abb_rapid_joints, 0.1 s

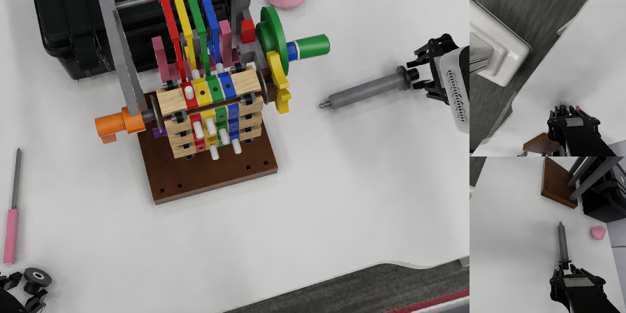R joints 27 92 -131 -43 94 28 -113, 430 -290 35, 43 25 -87, 89 8 46, 26. L joints 0 -109 78 68 -57 -65 262, 284 292 28, 33 -38 -87, 75 66 0, 36. Camera 110 69 822, 32 -9 -94, -27 -96 0
T_ROB_R: MoveAbsJ [27.5,92.4,-130.6,-42.9,93.8,28.0,-113.4], vmax, fine, tool0;
T_ROB_R: g_MoveTo 26.5;
T_ROB_L: MoveAbsJ [-0.1,-109.2,78.4,67.7,-56.6,-64.7,261.9], vmax, fine, tool0;
T_ROB_L: g_MoveTo 35.7;

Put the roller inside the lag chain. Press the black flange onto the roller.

T_ROB_R: MoveAbsJ [27.9,93.2,-129.7,-40.8,94.5,27.8,-115.1], vmax, fine, tool0;
T_ROB_R: g_MoveTo 27.5;
T_ROB_L: MoveAbsJ [-0.5,-108.8,79.9,66.7,-57.2,-63.3,261.8], vmax, fine, tool0;
T_ROB_L: g_MoveTo 36.0;
